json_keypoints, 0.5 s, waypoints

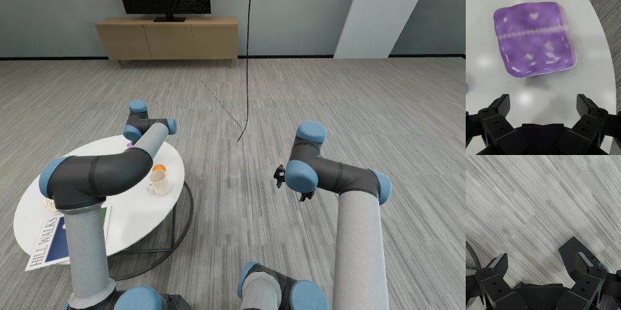R 323 -248 252, -1 -1 -100, -67 -74 1, 85. L 771 449 90, 13 18 -98, 67 -74 -5, 84. Camera -90 -20 881, 70 -2 -72, -3 -100 0
{"right": {"points": [323.8, -247.2, 371.7, 357.9, -209.3, 251.1, 287.3, -286.9, 252.3]}, "left": {"points": [755.4, 427.6, 207.1, 805.6, 410.3, 87.5, 735.7, 487.7, 92.5]}}

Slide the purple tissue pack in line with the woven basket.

{"right": {"points": [323.8, -247.2, 371.6, 357.9, -209.2, 251.0, 287.2, -286.9, 252.3]}, "left": {"points": [764.5, 431.1, 203.1, 823.5, 424.0, 86.5, 738.3, 484.6, 86.6]}}
